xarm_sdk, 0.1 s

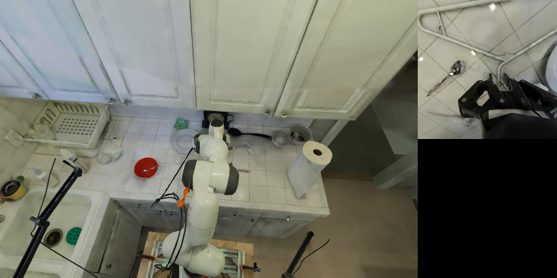R 626 -33 28, -2 0 -100, 59 81 -1, 32. Camera -102 -74 1291, 56 6 -82, 11 -99 0
arm.set_servo_cartesian([625.7, -33.0, 27.8, -179.4, -1.1, 143.9])
arm.set_gripper_position(330)

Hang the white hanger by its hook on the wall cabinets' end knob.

arm.set_servo_cartesian([632.7, -31.5, 15.1, -180.0, 0.0, 143.7])
arm.set_gripper_position(328)
